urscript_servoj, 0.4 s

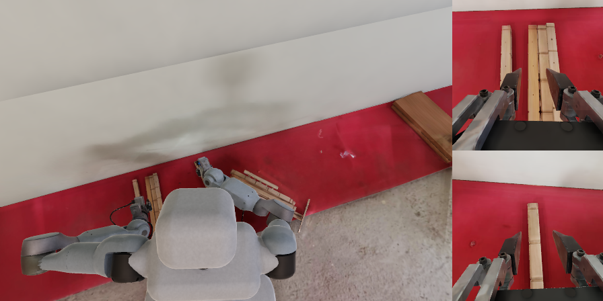R joints -31 76 -33 76 59 -36 33, 557 58 126, 56 26 -79, 42 -91 1, 41. L joints 50 -18 46 -113 -81 -20 -50, 355 359 152, 69 17 -71, 24 -97 0, 30. Camera -93 -44 1509, 48 -3 -88, -3 -100 2
servoj([-0.5426, 1.3203, -0.5829, 1.3224, 1.0296, -0.6292, 0.5733]) # right
rq_move(152) # right
servoj([0.8791, -0.3107, 0.8084, -1.9640, -1.4058, -0.3502, -0.8646]) # left
rq_move(179) # left

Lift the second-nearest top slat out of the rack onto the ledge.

servoj([-0.5249, 1.2940, -0.6044, 1.3765, 1.0845, -0.6366, 0.6138]) # right
rq_move(148) # right
rq_move(181) # left
